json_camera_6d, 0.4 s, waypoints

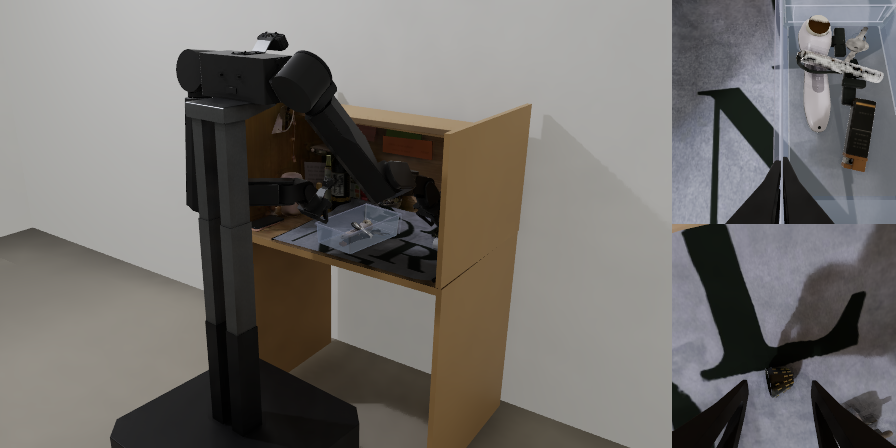R 341 2 2170, 36 76 54, 58 27 -77, 49. L -36 -13 2139, 43 59 69, 71 24 -65, 1. Base. Camera 795, 0 -94 -34
{"right": {"position": [0.341, 0.002, 2.170], "rotation": [0.730, -0.590, 0.344, 0.578, 0.266, -0.772], "gripper": 0.049}, "left": {"position": [-0.036, -0.013, 2.139], "rotation": [0.552, -0.773, 0.313, 0.715, 0.245, -0.655], "gripper": 0.001}, "base": [0.000, 0.000, 0.000]}

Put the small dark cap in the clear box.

{"right": {"position": [0.333, 0.012, 2.184], "rotation": [0.657, -0.624, 0.423, 0.686, 0.263, -0.678], "gripper": 0.050}, "left": {"position": [-0.036, -0.013, 2.139], "rotation": [0.550, -0.773, 0.317, 0.715, 0.240, -0.656], "gripper": 0.000}, "base": [0.000, 0.000, 0.000]}
